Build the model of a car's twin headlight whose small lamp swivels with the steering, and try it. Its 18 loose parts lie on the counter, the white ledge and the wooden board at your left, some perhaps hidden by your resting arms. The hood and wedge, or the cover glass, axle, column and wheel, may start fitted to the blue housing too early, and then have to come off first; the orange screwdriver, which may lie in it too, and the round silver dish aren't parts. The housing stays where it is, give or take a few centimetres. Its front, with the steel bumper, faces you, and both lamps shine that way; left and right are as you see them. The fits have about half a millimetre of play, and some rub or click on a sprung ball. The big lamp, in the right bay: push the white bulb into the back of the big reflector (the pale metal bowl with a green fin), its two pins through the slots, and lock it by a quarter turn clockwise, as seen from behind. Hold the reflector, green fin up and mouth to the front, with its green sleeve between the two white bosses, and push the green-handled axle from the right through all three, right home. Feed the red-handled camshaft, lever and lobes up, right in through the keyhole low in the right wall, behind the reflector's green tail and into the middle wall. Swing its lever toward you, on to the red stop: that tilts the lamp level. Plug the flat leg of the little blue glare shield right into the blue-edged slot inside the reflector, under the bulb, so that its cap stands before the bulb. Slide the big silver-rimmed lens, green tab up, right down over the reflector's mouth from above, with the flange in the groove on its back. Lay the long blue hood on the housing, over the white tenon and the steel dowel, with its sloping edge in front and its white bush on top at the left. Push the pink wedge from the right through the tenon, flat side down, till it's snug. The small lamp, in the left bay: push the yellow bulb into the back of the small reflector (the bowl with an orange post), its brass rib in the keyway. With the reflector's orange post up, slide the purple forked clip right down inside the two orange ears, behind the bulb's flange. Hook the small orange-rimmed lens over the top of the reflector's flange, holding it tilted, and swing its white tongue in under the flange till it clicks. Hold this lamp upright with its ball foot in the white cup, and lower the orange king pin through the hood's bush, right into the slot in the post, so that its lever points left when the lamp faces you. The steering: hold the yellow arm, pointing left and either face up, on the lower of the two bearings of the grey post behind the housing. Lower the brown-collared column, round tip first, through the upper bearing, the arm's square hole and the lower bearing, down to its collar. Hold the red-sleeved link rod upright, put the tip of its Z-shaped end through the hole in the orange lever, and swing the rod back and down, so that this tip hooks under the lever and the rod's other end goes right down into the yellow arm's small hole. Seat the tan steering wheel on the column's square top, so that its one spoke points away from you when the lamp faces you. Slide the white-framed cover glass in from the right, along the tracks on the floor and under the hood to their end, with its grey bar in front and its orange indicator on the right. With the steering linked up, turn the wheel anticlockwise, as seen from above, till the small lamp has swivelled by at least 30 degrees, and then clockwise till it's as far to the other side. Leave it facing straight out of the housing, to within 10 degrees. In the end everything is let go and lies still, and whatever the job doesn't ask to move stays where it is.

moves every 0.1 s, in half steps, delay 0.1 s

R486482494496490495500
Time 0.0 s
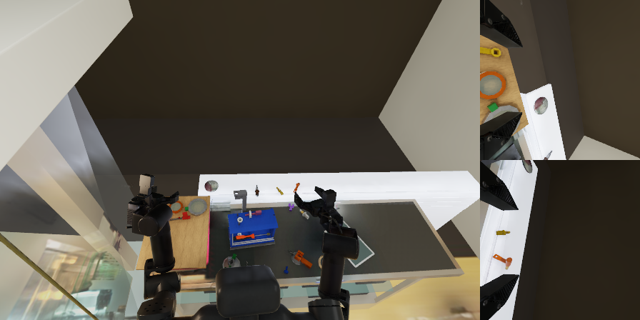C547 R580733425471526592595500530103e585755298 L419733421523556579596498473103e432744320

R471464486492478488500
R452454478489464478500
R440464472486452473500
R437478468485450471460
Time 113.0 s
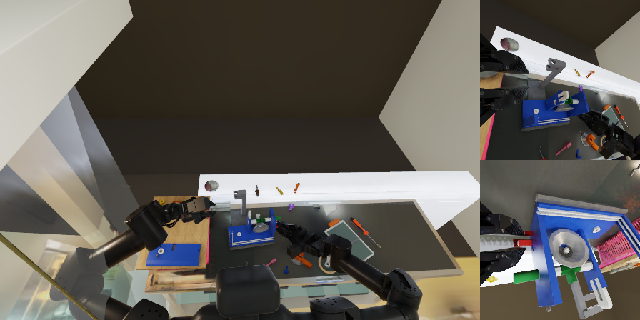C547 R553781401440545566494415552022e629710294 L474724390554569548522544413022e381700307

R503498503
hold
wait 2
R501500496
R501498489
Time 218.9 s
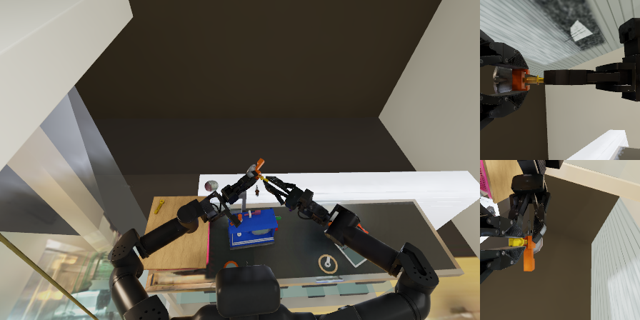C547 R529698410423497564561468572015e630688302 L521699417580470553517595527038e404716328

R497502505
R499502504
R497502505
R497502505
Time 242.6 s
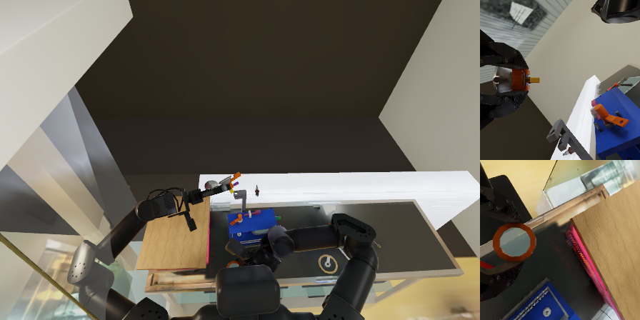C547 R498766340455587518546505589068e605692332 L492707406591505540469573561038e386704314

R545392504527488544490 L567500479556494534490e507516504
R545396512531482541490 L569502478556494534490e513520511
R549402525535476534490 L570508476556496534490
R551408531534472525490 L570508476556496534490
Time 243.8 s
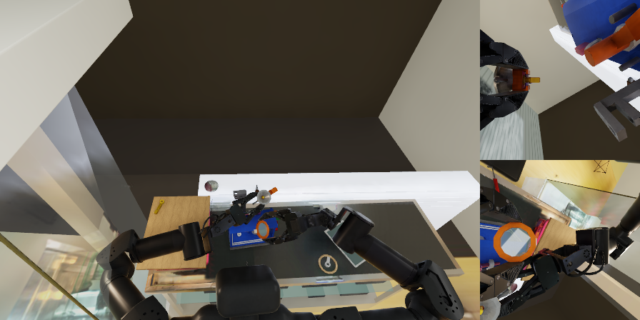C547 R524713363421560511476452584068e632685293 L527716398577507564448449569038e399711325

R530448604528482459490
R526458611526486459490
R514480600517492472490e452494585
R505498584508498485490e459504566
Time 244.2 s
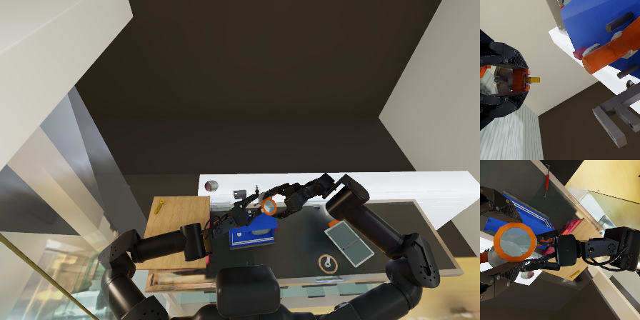C547 R531706383440578515451449570068e625681311 L528717397577508563448449569038e399711325

R498506544
R497502511
hold
hold
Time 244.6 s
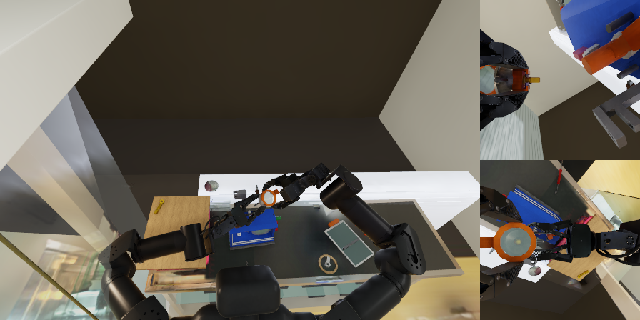C547 R531706391443581517449450569068e620681318 L528717397577508563449449569038e399711326

R501502504501500496490
R502508508500500494490
R500506508498500494490
R500506508
R498508509
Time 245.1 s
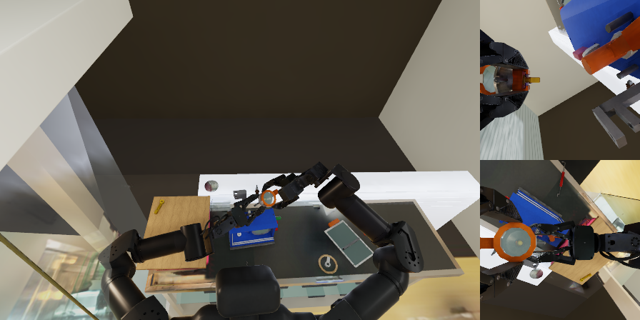C547 R531708392446583516447452570068e619681320 L528717397577508563449449569038e399711326

R498508507
R494506502
R493502498
R494504500
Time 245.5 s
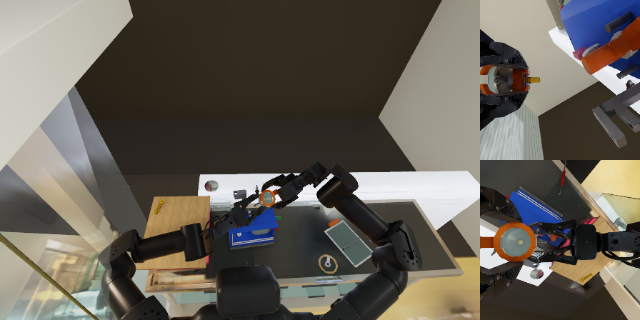C547 R531709393446583516447452570068e619681320 L528717397577508563449449569038e399711326

R496504501
R496504501
R496504501
R496502499
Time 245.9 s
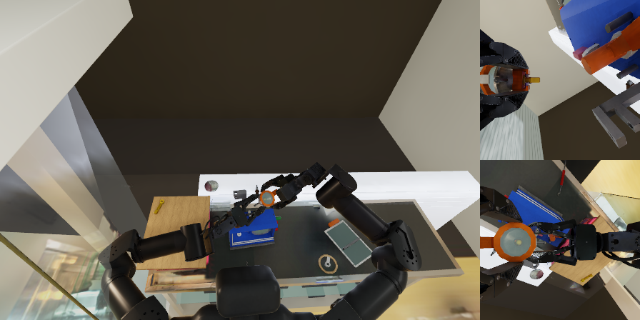C547 R530710393446583516447452570068e619682320 L528717397577508563449449569038e399711326

R495500497
R493498496
R494498495
R495498497505504494490
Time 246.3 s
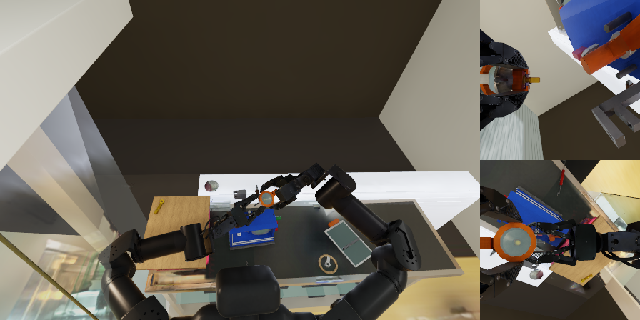C547 R530710393447583516447452570068e619682320 L528718397577508563449449569038e399711326

R496500501509508489490
R494500502511508488490
R495500504511508488490
R498500501508506491490
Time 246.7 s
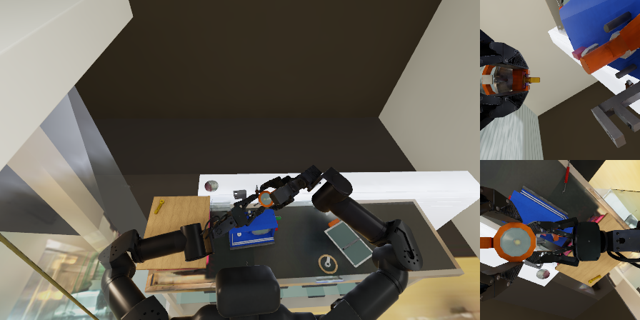C547 R529711394454585524447452570068e619680320 L528718398577508564449449569038e399711326

R499500496507504494490
R499500496505502494490
R501502496503502495490
R499502498503502495490
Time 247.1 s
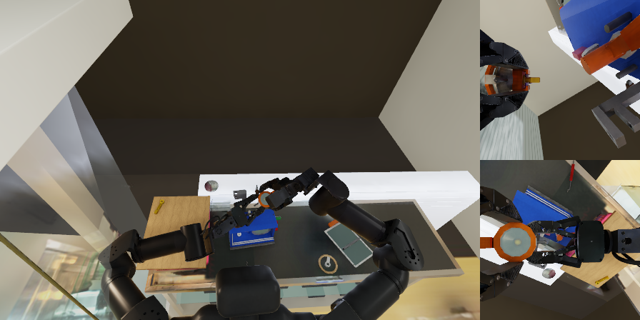C547 R529711394458586529448452570068e619679320 L528718397577508563449449569038e399711326

R498500499503502495490
R498500501505504494490
R498502501506504492490
R498502501506504492490
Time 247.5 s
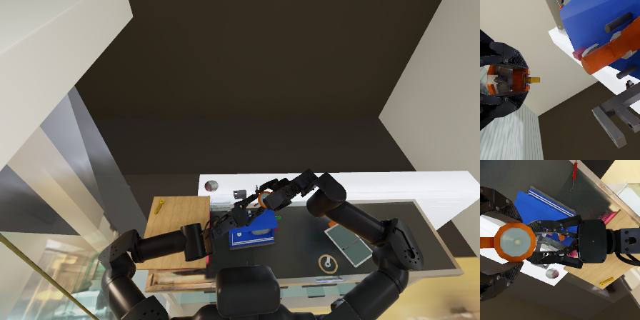C547 R529712394462587532448452570068e618678321 L528718397577508563449449569038e399711326

R498502501505504494490
R498504501503504495490
R498504501503502495490
hold
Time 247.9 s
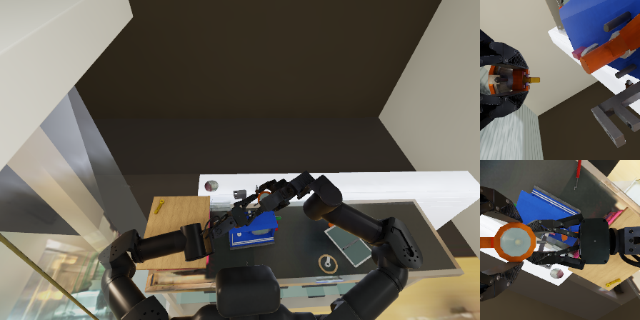C547 R529712394467587536448451570068e617677321 L528718398577508564449449569038e399711326

hold
hold
hold
hold
R499502498500500500514 L477494509507488504490
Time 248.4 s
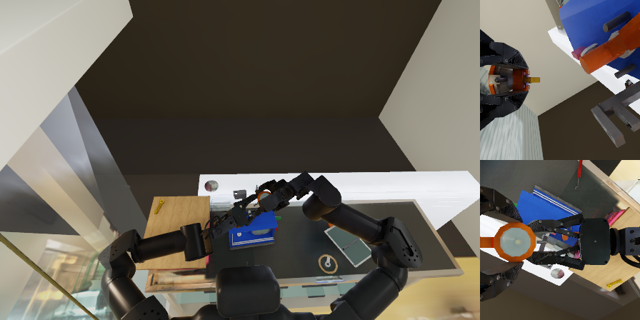C547 R529712394467587536447451570068e617677322 L528718398577508564448449569038e399711326

R499502498500500500514 L455488517515474508490
R510484493500502500512 L425480530524460512490
R519466486498502499505 L404478542532450516490
R529458483 L386476554538444516490
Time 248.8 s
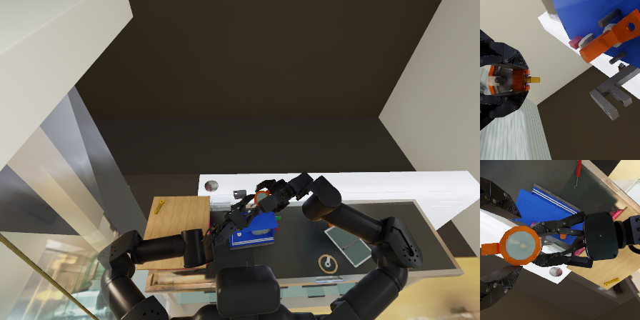C547 R528710394466586537447450568082e617677322 L520715398564503577441439552038e399711326

R500500500500500500500 L500500500500500500490
R500500500500500500500 L500500500500500500490
R503518480491498496500 L453482532516478504490
R505498494 L467498522506488505490
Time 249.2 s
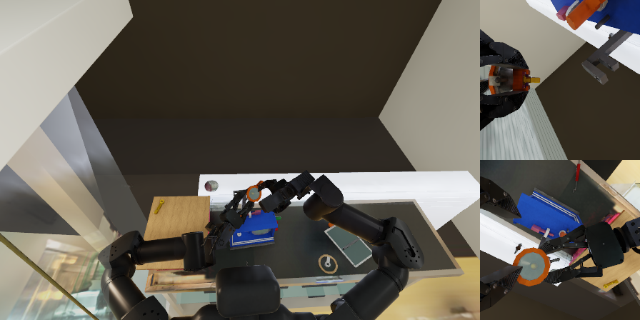C547 R529710391467588534446453570082e617676321 L512711403552496586436432535038e399711326

R500496500 L497508503
R500496500 L495506504
R500496500 L495504504
R500496500 L495504504
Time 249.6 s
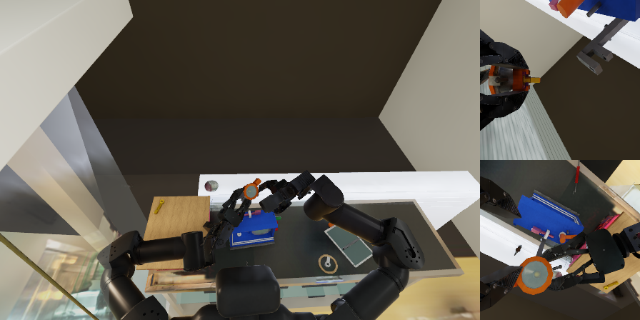C547 R529710391468588534446453570082e618676321 L510711404550495587436431533038e399711325

L495504504
L495504504
L497502503
hold
hold
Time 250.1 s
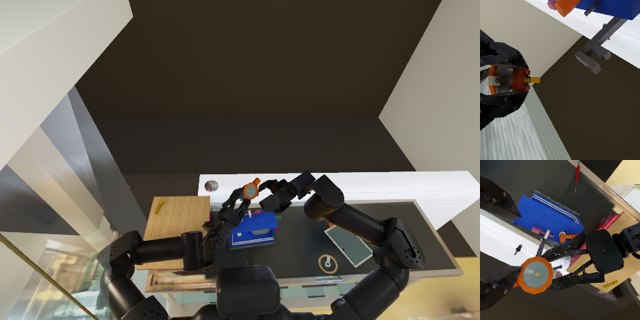C547 R529709391468588534446453570082e618676321 L510711405549496587436431533038e399711326

hold
R497496503491510513500 L487496499510490507490
R493494504484520525500 L477490498521482515490
R493492512475530536500 L477482492533480522490
R489492512469536544500 L471476492543476525490
R490492515468538547500 L468482490545476527490
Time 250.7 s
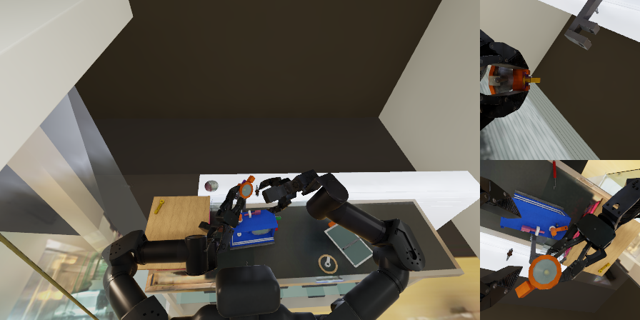C547 R527707391454584528468455583082e618678320 L503708405537483591442419508038e401711327

R489492513468538549500 L470484490547480526490
R490492515468538549465 L476490495540486522490
R492492515468538547465 L479494498532490518490
R492492515468538547473 L489496499517494510490
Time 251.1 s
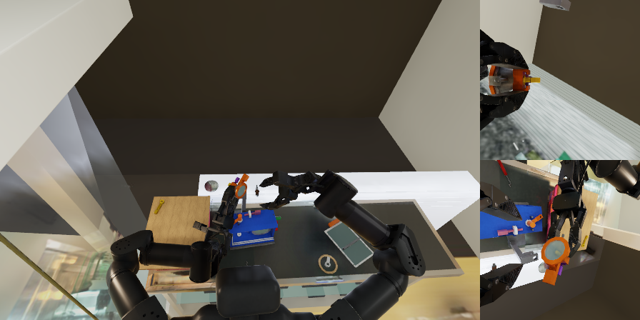C547 R523705393433570525507472596067e620683318 L496704404529459587457414474038e404711329

R492492515468538547490 L496502501
R492494517466538547500 Le502484508
R494496514466538547500 Le502482508
R494498516468538547500 L504494499
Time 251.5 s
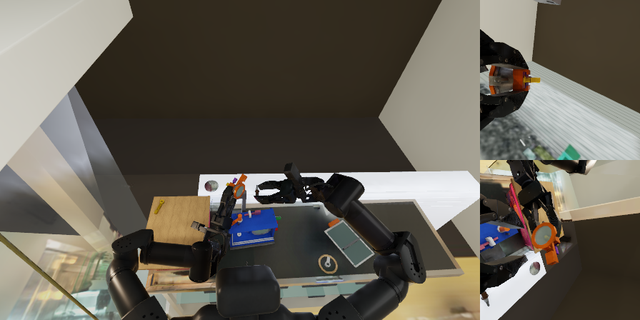C547 R520701396419549532538503592049e623689315 L495704404528457586460414470038e404709330

R494500514468538547500 L502498499
R489502512466536547500
R488504510466536547500
R488504510466536547500
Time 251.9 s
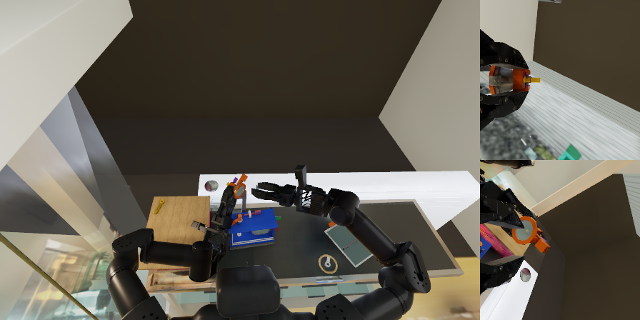C547 R518698399416527546554540574049e626695308 L495704404529456585460414469038e404709330

R487506506465534545500
R485508504465534545500
R482506503466534547500e494548493
R483508499472528539500e487552504
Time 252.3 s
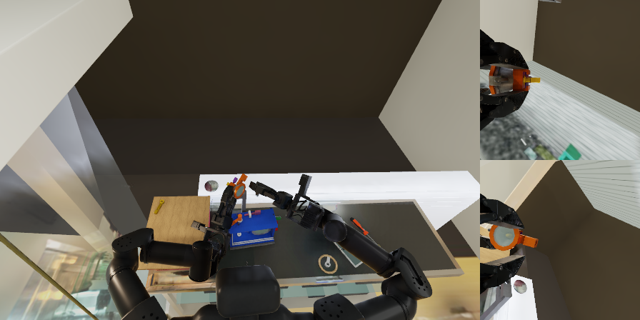C547 R516696402424511564550573546049e628700304 L495704404529456585460414469038e404708330

R482506497476520534500
R489504497487510518500
R490506495
hold
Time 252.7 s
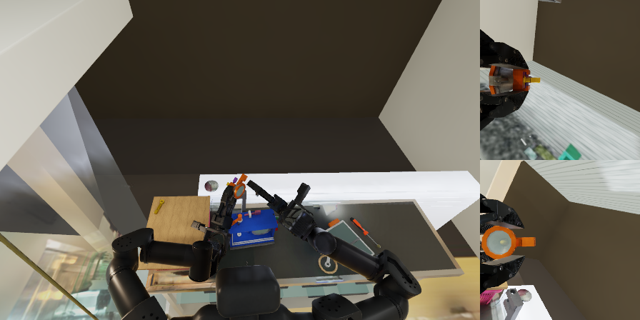C547 R514696402431507572540587530049e625708305 L495704404529456585460414469038e404708330

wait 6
R487502514
R476504526502498499500
R474502526
R485500519
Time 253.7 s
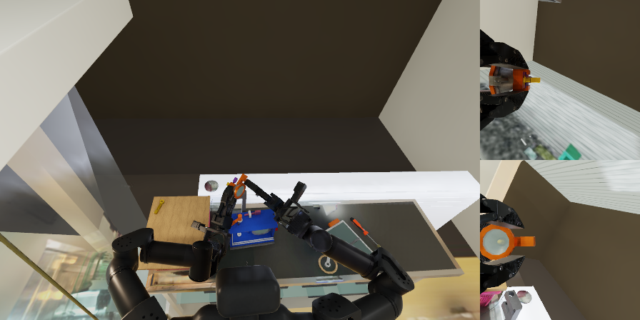C547 R510697405431507572540587530049e623711308 L495704404529456585460414469038e404708330

R487498514
R490500515
R490500515
R491500513
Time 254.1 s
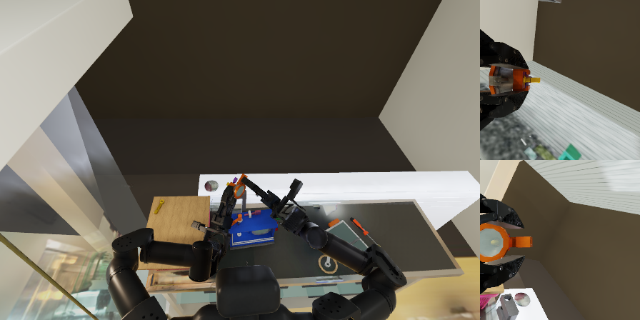C547 R507697408431506572539587530049e620713312 L495704404529456585460414469038e404708330

R494500508
R494500508
R493500512
R495500510
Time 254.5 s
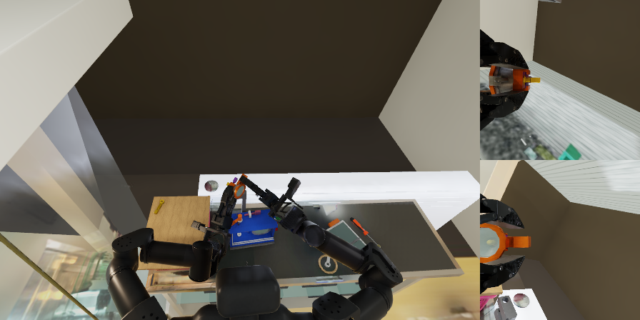C547 R506697409431506572539587530049e618714314 L495704404529456585460414469038e404708330

R498500507
R499500504
R499500502500500500460
R501500502500500500460
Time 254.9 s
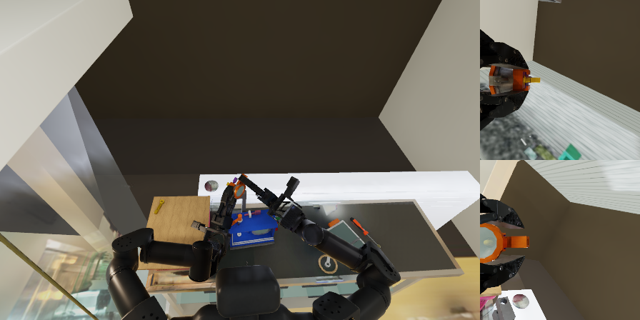C547 R505697410431506572539587530044e617714315 L495704404529456585460414469038e404708330

R501500502500500500461
R501500502500500500479
R501500502500500500481
R501500502500500500481
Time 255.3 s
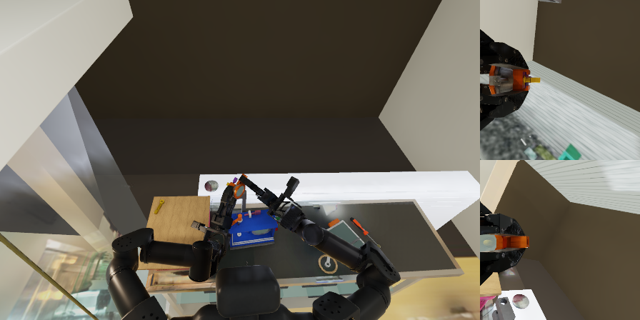C547 R505697410431506572539587530020e617714315 L495704404529456585460414469038e404708330

R501500502500500500481
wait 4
L502498499500500500514
L502498499500500500514
L502498499500500500512
R499496498 L498502501500500500505
R499496498 L498504501
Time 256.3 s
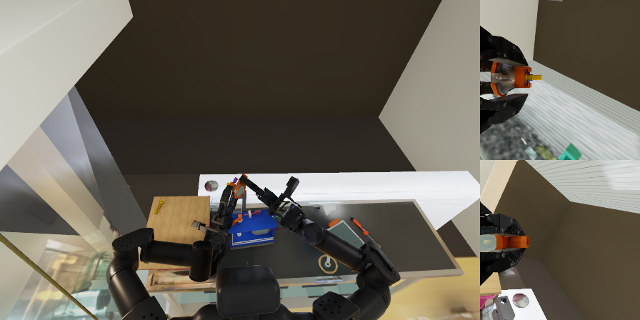C547 R505698411431507572540587530020e617714315 L496703404529456585459414469050e404708331

R499496498 L498504501
R499496498 L498506501
R499496498 L493514483
L486522467
L484532451
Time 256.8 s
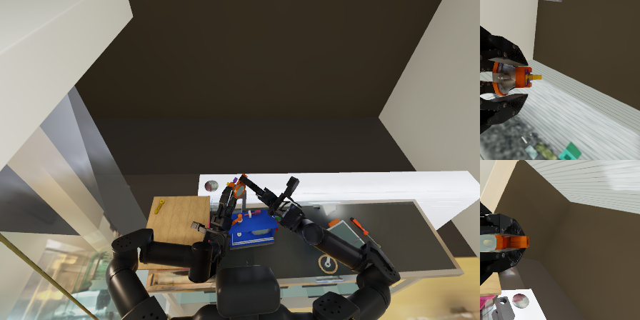C547 R505697411431507572539587530020e617714315 L494704401528455585459414468050e404709330

L481536441
L489526463
L497514488
hold
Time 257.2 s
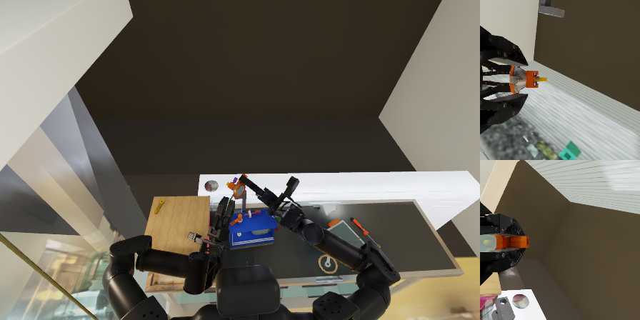C547 R505697410431506572539587530020e618714315 L492709393529456585459414469050e401712327

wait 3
R527488500 L503510497484502496500
R552474501 L505518496468504490500
R589458505 L507518494454506484500
R607454504 L507524494445506483500
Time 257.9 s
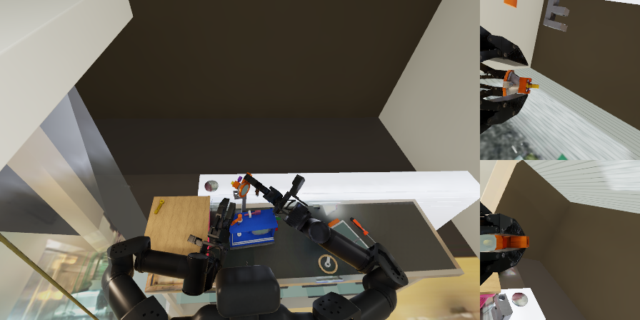C547 R512694410430507571539587530020e622709310 L493713393529470591456412485050e400713325

R626462511 L506520492443508481491
R628476511 L507520494442508479491
R630502510 L505514496444506479493
R630518510 L506516498444504481500e496474507
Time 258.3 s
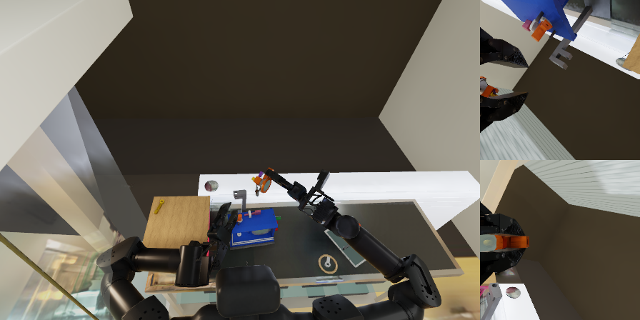C547 R535687410429505571538587532020e631696297 L495721390534509594446421528043e398714323

R626538511 L505516503444504481500e493462510
R624548512 L504510507444504481500
R603554510 L504512505444504481500
R586548509 L506514505444506481500
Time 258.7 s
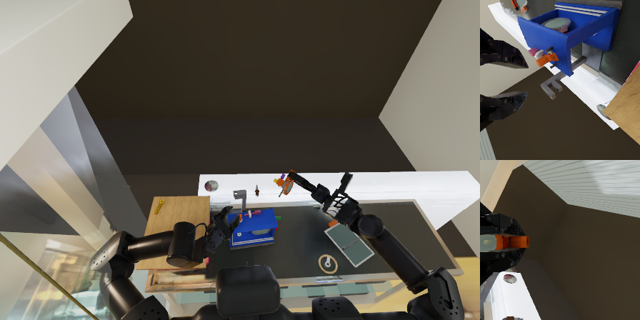C547 R558692411430505571539586532020e634688286 L497728388542544579439449561042e397708325

R545528504 L505516503443506481500
R520514505 L501518504443504481500
R502506499 L504514505452502485500
R502504499 L504512505461502488500
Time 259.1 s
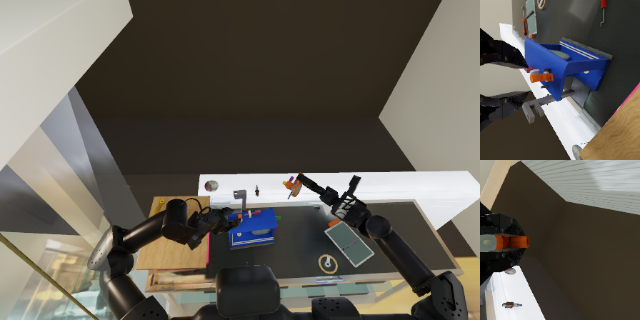C547 R566697412431506572540587531020e634686284 L499734386553567552439487578042e398704327

R502504501 L505504503479502493500
R502504499 L501498504
hold
hold
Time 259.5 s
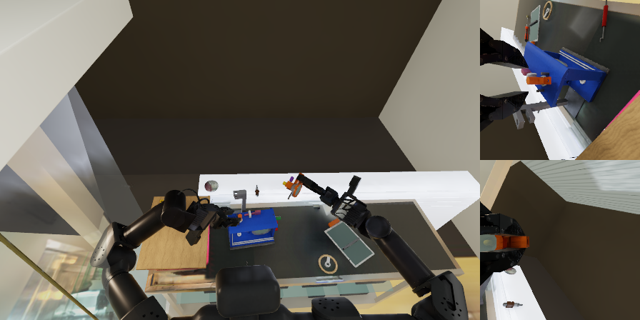C547 R566697412431506572539587531020e634686284 L499735387556571543439500579042e400703328

hold
hold
L511512509
L519522515500498500500
L520526513
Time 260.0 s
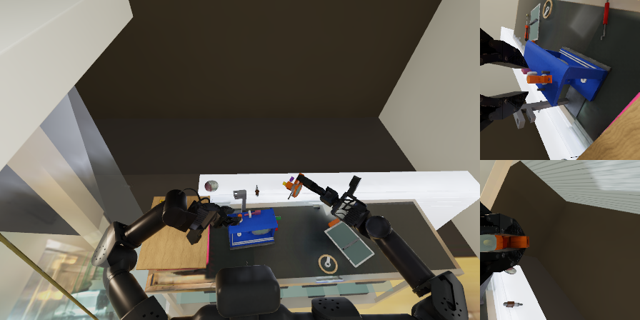C547 R566697412431506572539587530020e635686284 L500736388556571543439499579042e401703329

L513518509500498500500
L512514507
L512514507
L510514505
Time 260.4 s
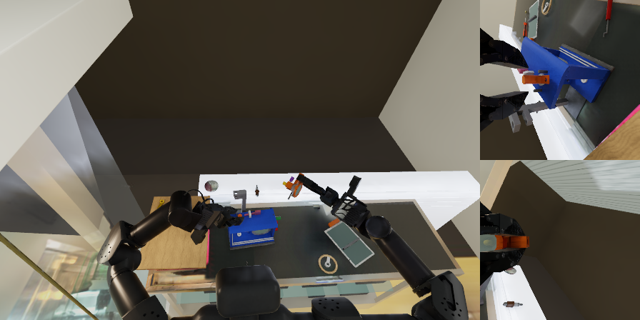C547 R566697412431506572539587530020e635686284 L503739390555571544438499579042e403705331

L509512504e501496502
L507508504e498494501
L502504508
L505504509
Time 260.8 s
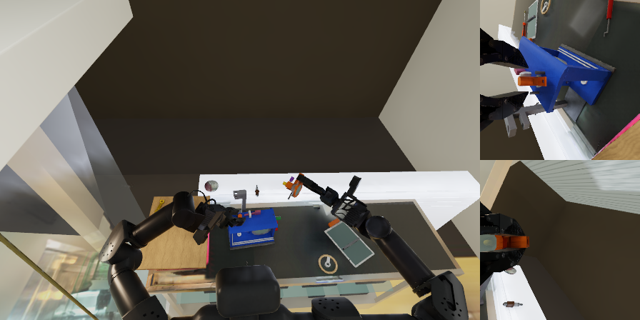C547 R566697412431506572539587530020e635686284 L504742391555571544438500579042e404705331

L508506506
L507504502
L504504501
L502502501500500500460
